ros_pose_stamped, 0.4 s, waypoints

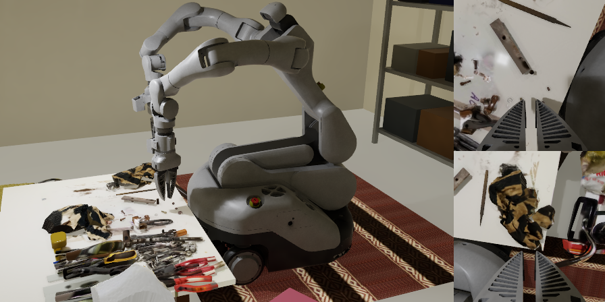R 430 -244 143, 0 0 -100, 25 -97 0, 21. L 450 125 60, 2 0 -100, -90 -44 -1, 19. Base. Camera 670 1800 844, -24 -91 -34, -97 26 0
right_pose: {position: {x: 0.4295, y: -0.2444, z: 0.1431}, orientation: {x: 0.992, y: 0.127, z: 0.000, w: 0.001}}
right_gripper: {position: 0.0213}
left_pose: {position: {x: 0.4501, y: 0.1254, z: 0.0596}, orientation: {x: -0.848, y: 0.530, z: -0.008, w: 0.003}}
left_gripper: {position: 0.0194}
base: {forward: 0.0000, left: 0.0000, turn_left: 0.000}

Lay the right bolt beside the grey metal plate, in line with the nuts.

right_pose: {position: {x: 0.4296, y: -0.2443, z: 0.1431}, orientation: {x: 0.992, y: 0.127, z: 0.001, w: 0.002}}
right_gripper: {position: 0.0226}
left_pose: {position: {x: 0.5904, y: 0.1173, z: 0.0543}, orientation: {x: -0.821, y: 0.568, z: -0.051, w: 0.021}}
left_gripper: {position: 0.0207}
base: {forward: 0.0000, left: 0.0000, turn_left: 0.001}
